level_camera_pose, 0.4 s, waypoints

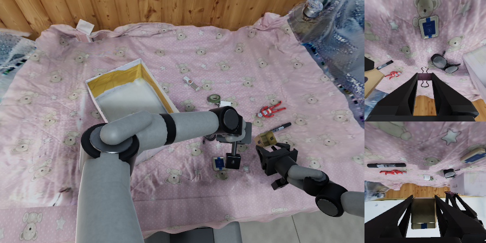R 318 740 277, -28 54 79, -94 0 -34, 47. L 200 738 314, 6 96 27, -99 4 10, 30. Camera 856, 5 90 44, 100 -6 0
R579685319472554579406500466047 L550684328506596527401504510030

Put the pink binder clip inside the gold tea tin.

R579685319472554579406500466034 L566664325504600499401504485018
